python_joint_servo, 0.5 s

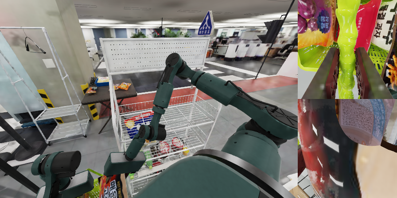R joints 11 85 125 114 19 -21 -2, 348 -46 903, 15 48 -87, -25 -83 -50, 68. L joints -99 -133 133 -96 31 130 -15, 404 109 854, 0 0 -100, -31 -95 0, 13. Base. Head -39 31. Camera 93 -34 1438, 67 -53 -51, -63 -78 -1
right.servo_j([0.197, 1.479, 2.180, 1.982, 0.332, -0.361, -0.032])
right.gripper.move(0.068)
left.servo_j([-1.723, -2.320, 2.317, -1.683, 0.542, 2.275, -0.262])
left.gripper.move(0.013)
base.move(0.000, 0.000, 0.000)
head.move(-0.681, 0.549)

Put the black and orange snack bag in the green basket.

right.servo_j([-0.151, 1.489, 2.240, 1.799, 0.085, -0.484, 0.010])
right.gripper.move(0.065)
left.gripper.move(0.000)
head.move(-0.679, 0.551)
